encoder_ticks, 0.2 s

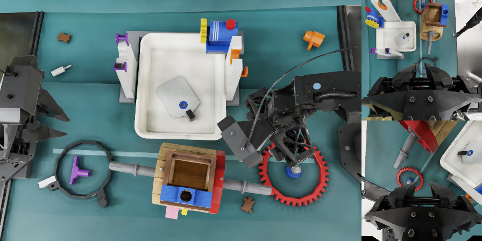R joints -1 -8 30 6 65 -36, -11 -165 141, -10 3 -99, 85 52 -6, 38. L joints -10 -44 41 6 59 -11, -23 220 252, 0 -57 -82, -100 1 0, 21. Camera -176 0 785, 30 2 -95, 3 -100 -1
2035,1958,2390,2121,2789,1637,38,1934,1546,2518,2114,2716,1922,21

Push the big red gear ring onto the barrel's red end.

2019,1916,2553,2064,2682,1731,38,1934,1546,2518,2114,2716,1922,21
